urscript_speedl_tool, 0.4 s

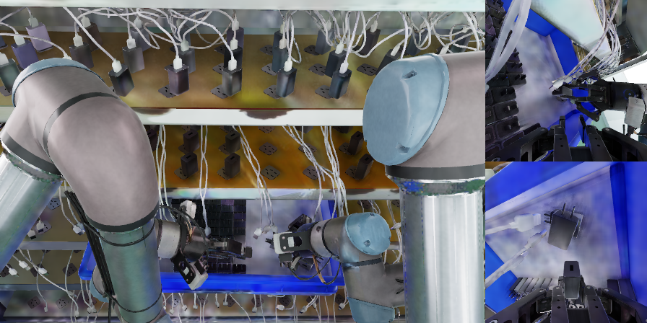R 102 797 517, -44 79 44, -35 29 -89, 25. L 9 750 461, 86 50 14, 51 -78 -37, 24. Camera 661, 1 70 71, 100 -1 0

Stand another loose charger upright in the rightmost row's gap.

speedl(in_tool([-0.018, 0.006, -0.020, -0.16, -0.37, -0.59]), a=5) # right
rq_move(255) # right
speedl(in_tool([-0.001, -0.001, 0.000, 0.00, 0.00, 0.00]), a=5) # left
rq_move(185) # left
